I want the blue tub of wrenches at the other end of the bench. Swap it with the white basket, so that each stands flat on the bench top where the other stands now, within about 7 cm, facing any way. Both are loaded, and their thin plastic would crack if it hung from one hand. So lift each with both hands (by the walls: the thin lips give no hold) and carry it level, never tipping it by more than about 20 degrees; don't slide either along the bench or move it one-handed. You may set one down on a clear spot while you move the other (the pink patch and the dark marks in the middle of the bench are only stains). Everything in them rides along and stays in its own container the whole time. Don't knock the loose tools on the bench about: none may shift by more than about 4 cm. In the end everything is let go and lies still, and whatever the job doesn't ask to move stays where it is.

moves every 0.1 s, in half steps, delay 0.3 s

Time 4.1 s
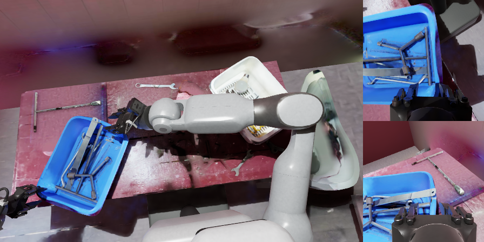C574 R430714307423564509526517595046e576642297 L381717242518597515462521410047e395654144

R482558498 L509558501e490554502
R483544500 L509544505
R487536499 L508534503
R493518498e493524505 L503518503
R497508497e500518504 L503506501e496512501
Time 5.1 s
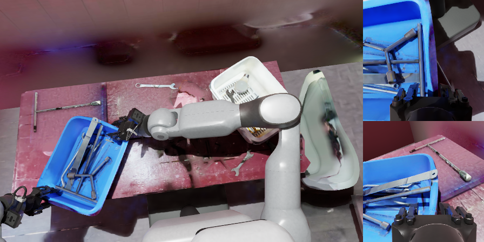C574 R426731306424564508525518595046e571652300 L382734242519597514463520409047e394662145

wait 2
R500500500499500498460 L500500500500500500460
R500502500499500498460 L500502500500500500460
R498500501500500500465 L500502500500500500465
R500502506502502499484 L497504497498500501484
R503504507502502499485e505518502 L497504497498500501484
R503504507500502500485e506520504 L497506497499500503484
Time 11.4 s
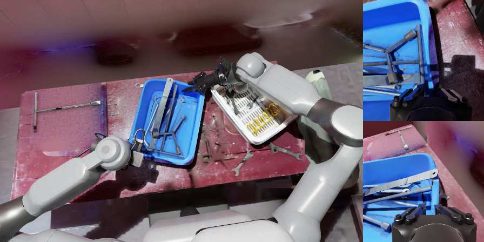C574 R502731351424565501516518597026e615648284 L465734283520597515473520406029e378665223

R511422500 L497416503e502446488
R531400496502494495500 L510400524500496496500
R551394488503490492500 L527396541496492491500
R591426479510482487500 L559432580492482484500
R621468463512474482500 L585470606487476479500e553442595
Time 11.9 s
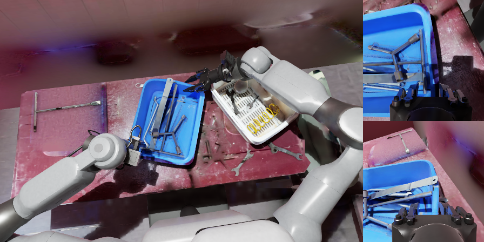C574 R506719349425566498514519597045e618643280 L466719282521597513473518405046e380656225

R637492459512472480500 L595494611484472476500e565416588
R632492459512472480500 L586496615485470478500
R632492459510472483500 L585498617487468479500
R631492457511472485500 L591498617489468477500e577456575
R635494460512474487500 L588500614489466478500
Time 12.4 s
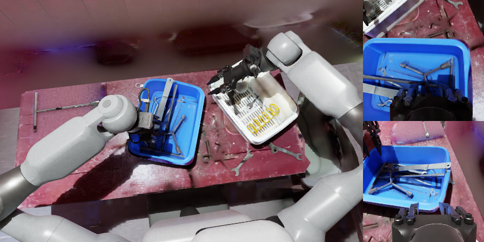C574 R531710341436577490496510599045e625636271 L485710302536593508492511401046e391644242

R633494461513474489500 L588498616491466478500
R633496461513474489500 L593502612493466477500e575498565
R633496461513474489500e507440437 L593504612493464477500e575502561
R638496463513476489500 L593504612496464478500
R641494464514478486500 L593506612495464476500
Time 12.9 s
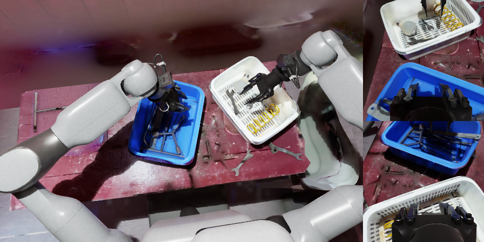C574 R564710330451586483470502595045e634635259 L510709329553584511521499402046e409637260

R629494468512480487500 L591504600495466476500
R618494471509482490500e481448462 L584502594498466479500e570522541
R600496476508484493500 L572500579500472483500e563506529
R587498481508488493500 L559504567501476487500
R548496490505494496500 L525504542501486491500
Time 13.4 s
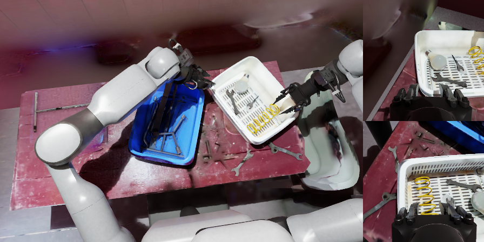C574 R596711321462591483449495586045e634621246 L535710355563573525549487414046e426643274

R518494497 L508502514e510500503
R502496499 L498496507e504492499
R503496501 L497498503
R501496502
hold
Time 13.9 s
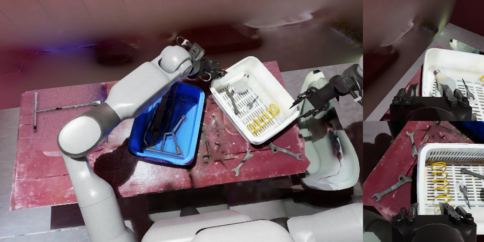C574 R609711318467593484443494582045e632617242 L544710365565568533558483421046e435645279

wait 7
R501522497498502501500 L505520496498502501500
R501544497496506501500 L508542493499504503500
R498568494494504502500e537552507 L510566494
R494578491e545564504 L512574497e520518512
R484572493 L513568501e526514511
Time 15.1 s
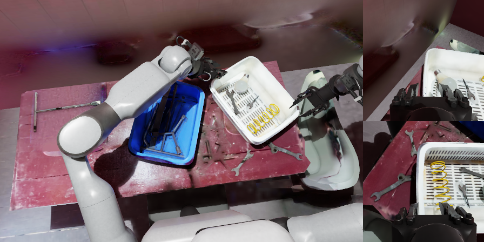C574 R609714319466593484444494583045e633618243 L545713365565568533558483420046e436646279

R486562492 L513558506
R491548493 L513544506
R491538493e521532498 L512536502
R494522496e517528495 L507520502
R492510497 L503510501
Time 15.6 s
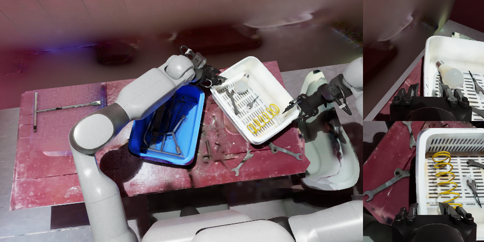C574 R608729318466592483444495583045e638627244 L548727366565569532557483420046e440650281

R497504497
L501504497
L503504497
L503504497
hold
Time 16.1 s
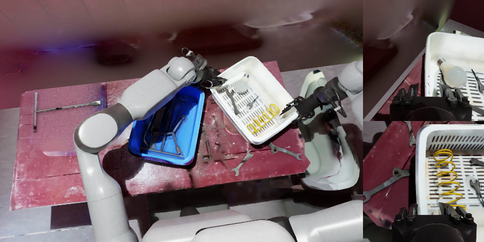C574 R608732317466592483444495583045e640630244 L549730366565569532557483420046e441652282

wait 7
R500500500500502500460 L500500500500500500460
R500502500500502500460 L500502500500500500460
R502504499500500500465 L500502500500500500465
R502504499500500500485 L500502500500500500485
R503504501500500500489 L496504500497500499492
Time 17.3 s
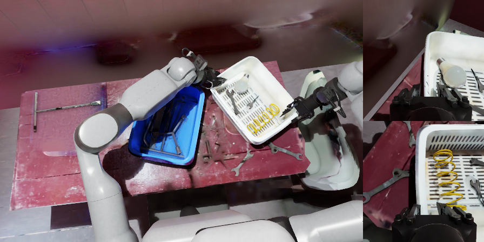C574 R607731317465592483445495583015e640630244 L549730366565569532557483420016e441652282

R503506501500500500489 L496506500497500499492
R503504503500500500489 L496504500500500500493
R505502502 L496502500
R505494502e505506496 L496494500
R505486502e504504494 L496486500
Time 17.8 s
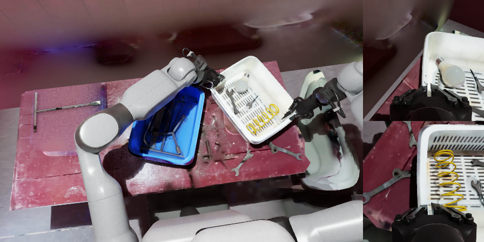C574 R607732317465592482444495583011e640630244 L549730366566568532557483420009e442652282

R504476505 L496474500
R505464507 L495462504e502470493
R506460509 L495458504e502468493
R506462510 L495462504
R507472508 L496472501
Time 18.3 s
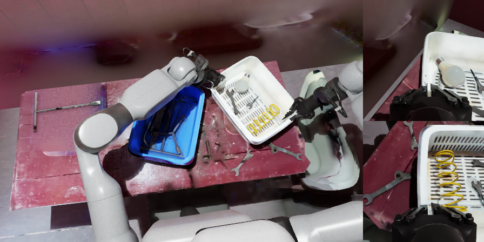C574 R607729316465592481444496583011e641631244 L549728365565569532557483419009e441651282

R507476508 L496478501
R507484508 L496486501
R507492508 L494492502
R507494508 L494496502
R506494509 L494496502
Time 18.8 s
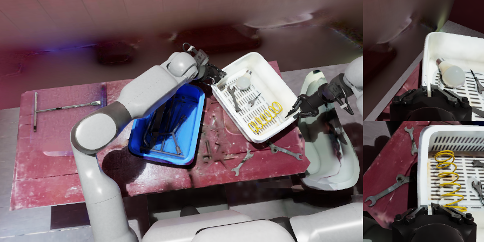C574 R607723316465592482444495583011e640629242 L549721366565568532557484419009e442646281

R507494508 L494496502
R507496508 L494496502
R507496508 L496496501
R507496508 L496496501
R507496508 L494496502
R507496508 L494496502
R507496508 L496496501
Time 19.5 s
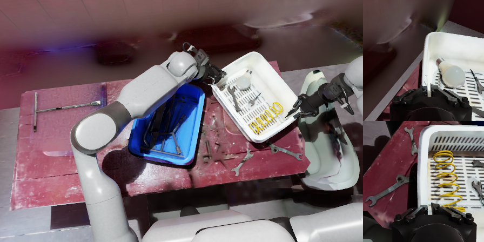C574 R607723316465592482444495583011e640629242 L549721366566568532557484419009e442646281

R507496508 L496496501
R507478508 L494478502
R507462508 L494462502
R506438510 L493438503
R504426509 L490426502
R489416504504502494490 L472418494
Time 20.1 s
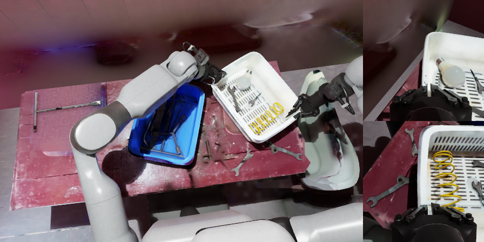C574 R607721315465592481444495583011e639627242 L549719366565569532557483419009e441645280

R473414498502502495490 L456416485e467436466
R442434484502498495490 L421436469497496499493e440434451
R422456477502496493490 L400458458500494500493
R403478467501494497490e512498470 L381484450498494501492
R396488466e525512475 L379494449498494501492
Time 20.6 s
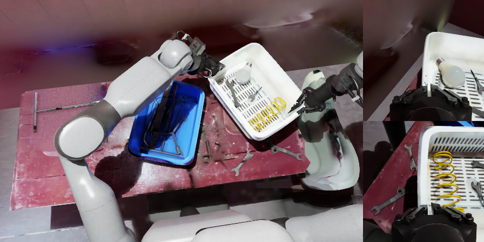C574 R600704314464591482444494582011e626610241 L543702364565568533558484420009e436635275

R391494468501494504490 L373500451e418464423
R389494470501492502490 L372500454500494500493e427462417
R390494472 L371500456501494502493
R388498473499496498490e459472512 L372502458
R386498478e454474520 L370502465498496501493
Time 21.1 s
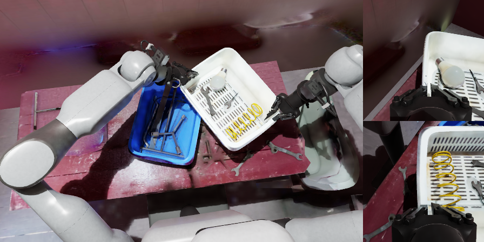C574 R571700305465591480440495580011e622604237 L511698351564568536561483423009e413626257

R386498483500496500490 L368500470498494501493e448494424
R383500486 L368500475e459492428
R380502489500496500490 L365500480500496500493
R377502494 L366500486
R377502499 L365500491
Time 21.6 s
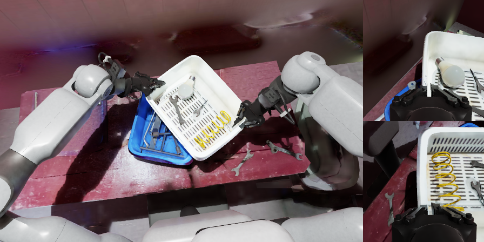C574 R545699299465591478438495578011e612598240 L483698343563568537563483424009e399625240

R378502496 L365496491500496500493
R377502493500500500490e437498546 L364496487e478508455
R376502486e446506547 L366496482e481508456
R375502478 L366496475
R376500469500500500490 L367496468
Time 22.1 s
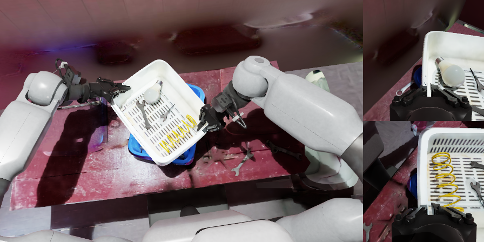C574 R510699295465591477437495577012e593593250 L448698339563568537564483425009e389629226

R378502462501500502490e444510537 L369496463
R383502454499502503490e456516541 L375496457
R384500445 L380496451502500499492
R388500439499502503490 L382496445
R389502436e446520536 L385496442
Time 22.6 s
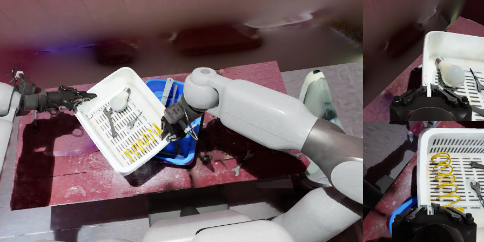C574 R482699286464590476437495578012e580594258 L421698330563569537564483425009e385632217

R393504435500502500490e450530548 L389498441502500499492
R391504431497502503490 L389500441
R400520436 L397516446500500500492
R412538445498502501490e431538538 L406530451
R439564460e452566570 L432558464
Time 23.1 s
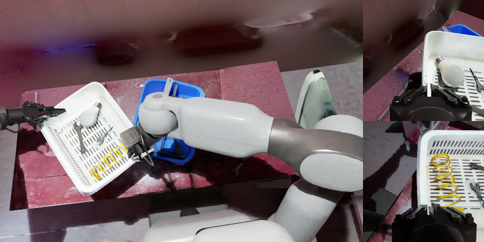C574 R452699268461589476439495579012e566599267 L392699314564568535561483423009e380639208

R460582470 L451578474500500500493
R480586482 L475584486
R493582488 L486578492
R500572496 L493566498
R503564497 L495558498
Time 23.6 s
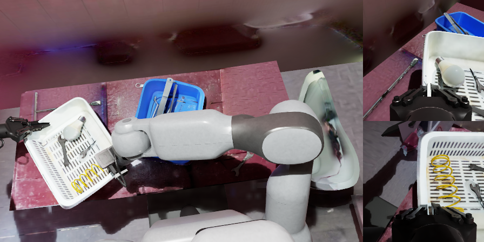C574 R438713260460588476440494580012e555611278 L378713306565568535560483422009e378645208

R503552497 L496546500
R503544497 L496538500
R502534499 L494528500
R502526499 L494520500
R503516501 L494508502
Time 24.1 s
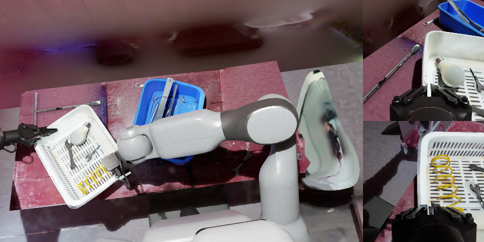C574 R437727259460588476440495580012e553624288 L378727305565568535560482422009e378649210

R503508501 L494500502
R503504501 L494498502
R503504501 L494498502
R503504501 L494498502
R503504503 L494498502
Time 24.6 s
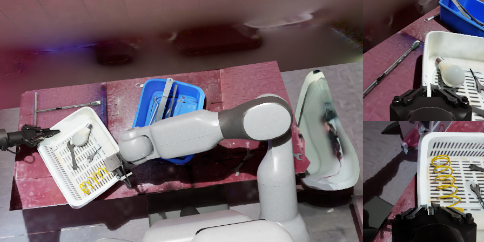C574 R437730259460588475440495580011e552627290 L378730305565568535560482422009e378650211

R503504503 L494498502
R503504501 L494498502
R503500503500502500535 L493494503501498502539
R503496503500502500535 L492490501501498502539
R503484501500500500529 L494482500503498501532
R502472499500500500511e503468481 L496476500502500499512
R503442503499500503500e515452473 L495454498
R506422509 L489434500
R518404529498506505500 L493408498501500504500
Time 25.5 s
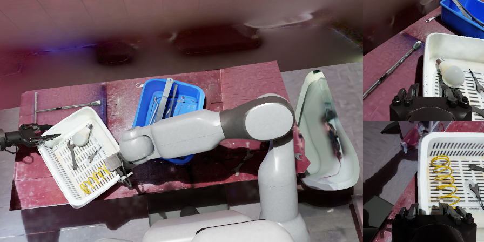C574 R438727259460588475440495580045e555625288 L377728305564568535561483422046e378648209

R532396548496512506500 L497396493500504506500
R558434587494522507500e594466478 L552424486500516511500
R576474610492528507500e604482485 L596468475498526518500
R593502627491534506500 L629496468498534518500
R591502623490534506500 L635498471500536517500
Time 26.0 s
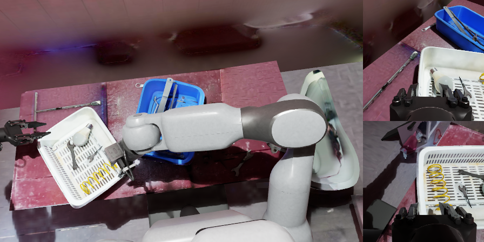C574 R444708267455586475445496584045e567617284 L378708303562572532559485420046e379642205

R588502620490534508500 L634500469500536517500
R588506620490534508500e585508482 L631502468502536516500
R588508620491534510500e577506476 L631504468503536518500e523448499
R590506626493534509500 L629504468503536518500e528442511
R590504624493534509500 L629504467503538518500
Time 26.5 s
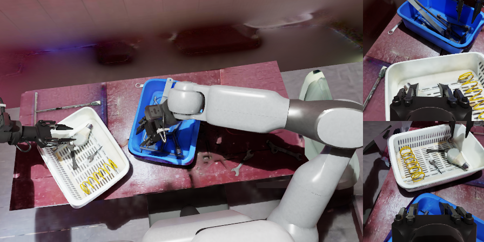C574 R466709296445581482471501596045e591618281 L409709295556582514535492407046e382633200

R590506624493534509500 L629506467505538517500
R589508622494532511500 L629508467505538517500
R590510624494534511500 L628510465507538517500
R584512615494532511500e536524492 L614510468506534515500
R578510605494530511500e526520496 L602508471505532513500
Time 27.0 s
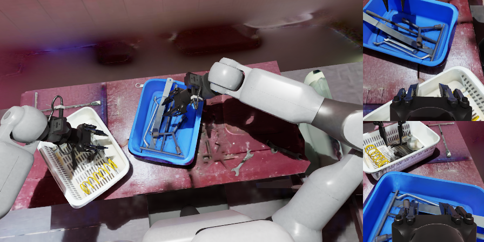C574 R485709323436577494495504600045e606623278 L437711289546589503509499400046e388622203

R567512588496524506500 L584506478506526510500e523480536
R555508575496520506500 L572506480506522509500e517486532
R529506540498510505500 L541504488503512503500
R512506515 L515500494
hold
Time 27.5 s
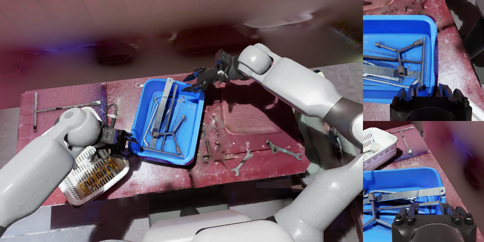C574 R504711349430571508520509598045e614628276 L463713282534594497481504402046e396613212

L503498501
L503498501
hold
hold
hold
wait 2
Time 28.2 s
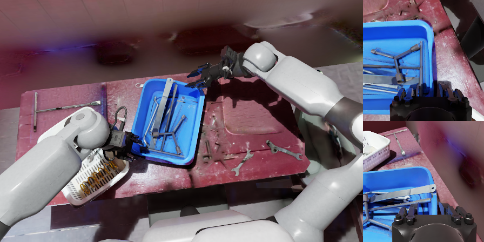C574 R506712351429570509521510597045e615630277 L465713281533594497479504402046e396613214

R501520502 L501520502
R500542504 L503542503
R497562503 L503564497
R492570501 L502572495
R487564501 L503568492
R485556500 L505560491
R486542501 L504546494e493522526
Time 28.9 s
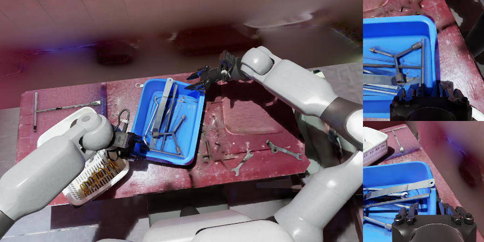C574 R505722352429570509521509597045e614633279 L466723283534594498479505402046e396615218

R487532501 L502536495e494520522
R492516501 L504518499
R494506502 L501506497
R497498503
R497498503
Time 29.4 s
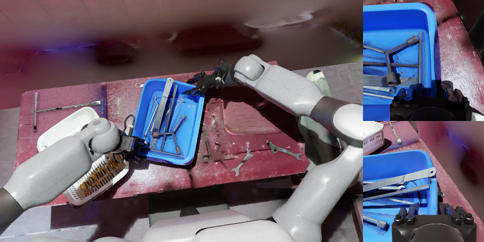C574 R503731352429570508521510597045e612637283 L467733282534594497479504402046e395618224

R497498503
R497498503
R497496503
R497496503
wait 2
R498498501500500500460 L500502500501500502460
R498500501500500500460 L500504500500500500460
R500502500500500500465 L500504500500500500466
R500502500500500500484 L500502500500500500485
R503504503501500497491 L497504499500500500492
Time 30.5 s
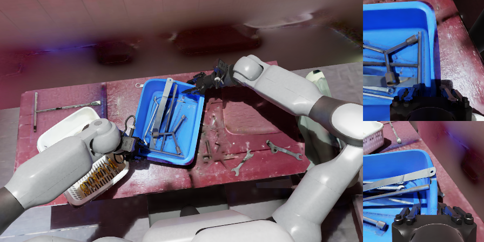C574 R503731352429570508521510597025e611637283 L467734282533594497479504402025e395618224

R503506503501500497491 L497504499500498500492
R503504503500500500491 L497502499500500500492
R505502502
R505494502 L497494499
R505486502 L497486499
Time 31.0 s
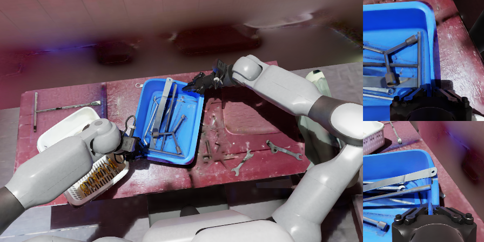C574 R502731352429570508521510597009e611637283 L467734282533594497479504402010e395618225

R506474504 L498474501
R505462507 L499464503
R506460509 L498462505
R507462508 L498464505
R507470508 L498472505
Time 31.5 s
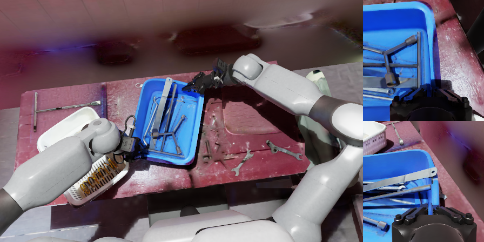C574 R502729351429570507520511597009e611636283 L467731281533594496478504402010e395617223

R507476508 L498478505
R507486508 L498488505
R507492508 L498492505
R507496508 L498496505
R507496508 L498496505
